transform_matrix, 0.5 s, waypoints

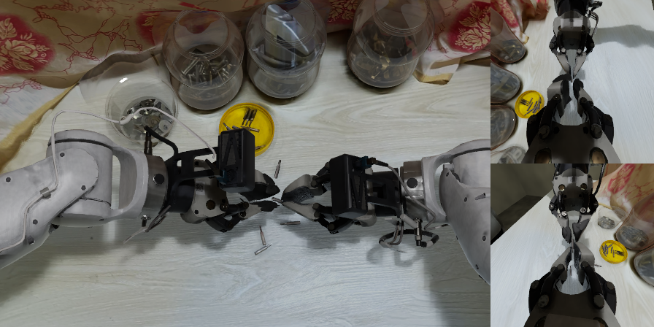R 423 -10 105, -27 93 -25, 96 28 0, 3. L 415 15 113, 25 -86 -44, -96 -27 0, 4. Camera 188 -17 1036, 28 8 -96, 26 -97 0
right matrix: -0.072 0.961 -0.268 0.423 0.239 0.277 0.931 -0.010 0.968 0.003 -0.249 0.105; gripper: 0.003
left matrix: 0.119 -0.961 0.248 0.415 -0.426 -0.275 -0.862 0.015 0.897 -0.003 -0.442 0.113; gripper: 0.004

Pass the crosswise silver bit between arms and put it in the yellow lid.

right matrix: -0.064 0.961 -0.270 0.423 0.239 0.277 0.931 -0.010 0.969 -0.005 -0.247 0.106; gripper: 0.017
left matrix: 0.117 -0.961 0.249 0.415 -0.426 -0.275 -0.862 0.014 0.897 -0.005 -0.441 0.115; gripper: 0.000
